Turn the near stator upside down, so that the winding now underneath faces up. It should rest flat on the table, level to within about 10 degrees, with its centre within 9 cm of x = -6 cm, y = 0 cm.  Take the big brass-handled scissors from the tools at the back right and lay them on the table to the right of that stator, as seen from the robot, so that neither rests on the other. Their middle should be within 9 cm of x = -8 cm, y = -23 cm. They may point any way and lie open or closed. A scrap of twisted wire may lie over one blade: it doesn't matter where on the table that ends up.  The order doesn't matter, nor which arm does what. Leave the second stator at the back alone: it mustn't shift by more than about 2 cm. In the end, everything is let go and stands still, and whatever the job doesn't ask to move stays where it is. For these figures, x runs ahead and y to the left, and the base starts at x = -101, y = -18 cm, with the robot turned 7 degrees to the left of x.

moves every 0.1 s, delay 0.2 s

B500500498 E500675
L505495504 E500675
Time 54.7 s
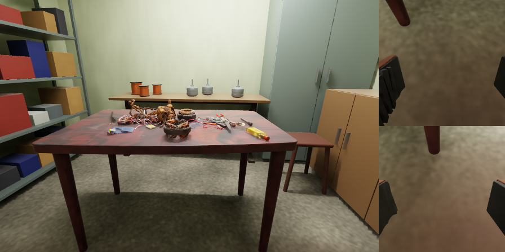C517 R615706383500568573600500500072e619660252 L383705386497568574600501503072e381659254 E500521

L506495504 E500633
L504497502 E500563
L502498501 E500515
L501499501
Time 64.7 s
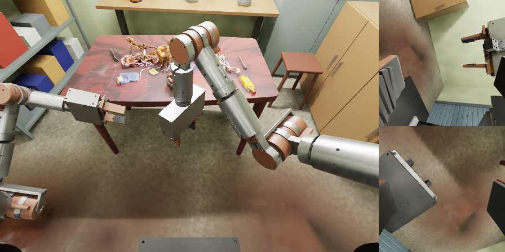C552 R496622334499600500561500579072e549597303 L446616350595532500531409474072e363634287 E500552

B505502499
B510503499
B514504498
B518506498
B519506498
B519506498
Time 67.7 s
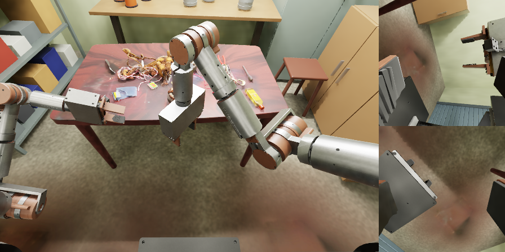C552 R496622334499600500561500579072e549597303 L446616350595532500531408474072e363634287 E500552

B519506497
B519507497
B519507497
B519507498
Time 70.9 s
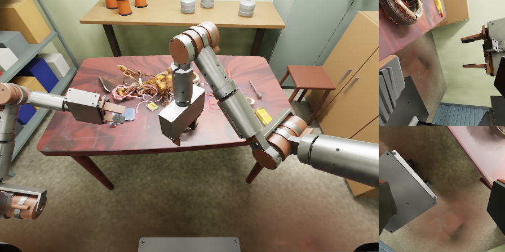C552 R496622334499600500561500579072e549597303 L446616350595532500531408474072e363634287 E500552

B520507497
B520506497
B519506497
B519506498
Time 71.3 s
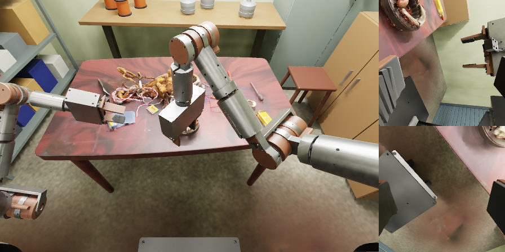C552 R496622334499600500561500579072e549597303 L446616350595532500531408474072e363634287 E500552

B519506498
B519506498
B519507498
B519507498
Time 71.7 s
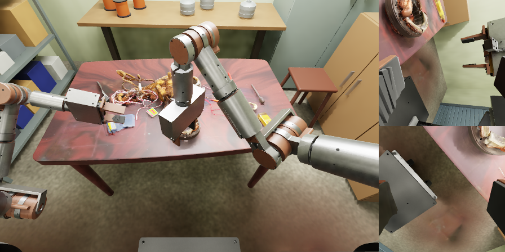C552 R496622334499600500561500579072e549597303 L446616350595532500531408474072e363634287 E500552

B519507498
B519506498
B519506497
B519506497
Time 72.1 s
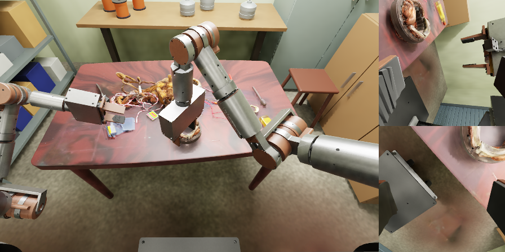C552 R496622334499600500561500579072e549597303 L446616350595532500531408474072e363634287 E500552

B519506497
B519506498
B519507498
B519507498
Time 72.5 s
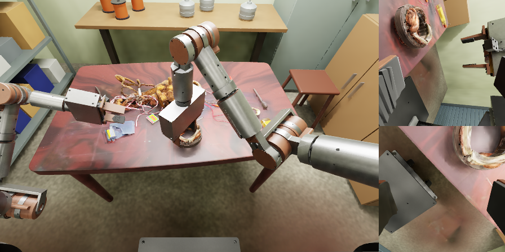C552 R496622334499600500561500579072e549597303 L446616350595532500531408474072e363634287 E500552

B519507498
B520506498
B520506497
B520506497
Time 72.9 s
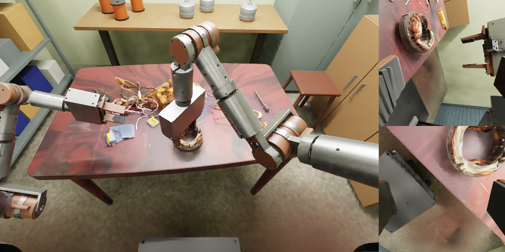C552 R496622334499600500561500579072e549597303 L446616350595532500531408474072e363634287 E500552

B519506498
B519506498
B519506498
B519507498
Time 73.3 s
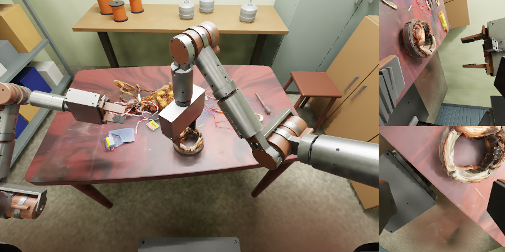C552 R496622334499600500561500579072e549597303 L446616350595532500531408474072e363634287 E500552

B519507497
B519507497
B519506497
B519506498
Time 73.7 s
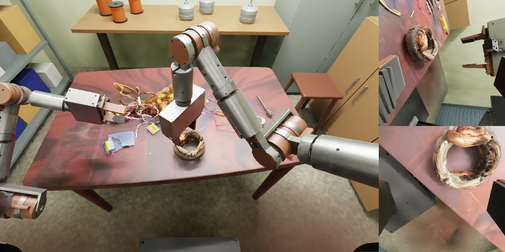C552 R496622334499600500561500579072e549597303 L446616350595532500531408474072e363634287 E500552

B519506498
B519506498
B519507498
B519507497
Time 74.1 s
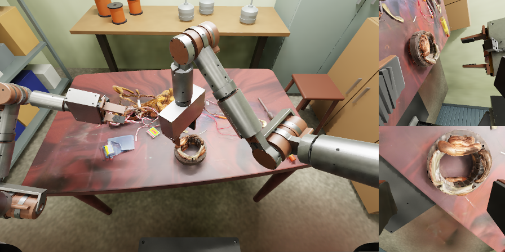C552 R496622334499600500561500579072e549597303 L446616350595532500531408474072e363634287 E500552

B519507497
B519506497
B519506498
B515505498
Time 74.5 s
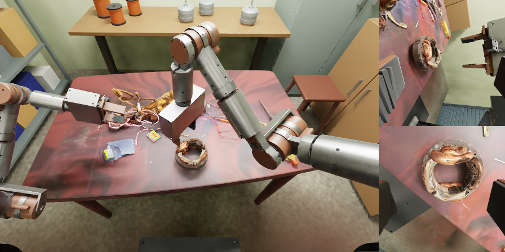C552 R496622334499600500561500579072e549597303 L446616350595532500531408474072e363634287 E500552

B510503499
B505502499
hold
hold
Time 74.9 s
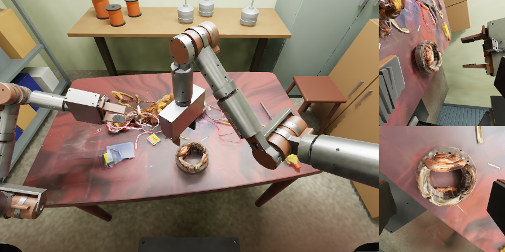C552 R496622334499600500561500579072e549597303 L446616350595532500531408474072e363634287 E500552

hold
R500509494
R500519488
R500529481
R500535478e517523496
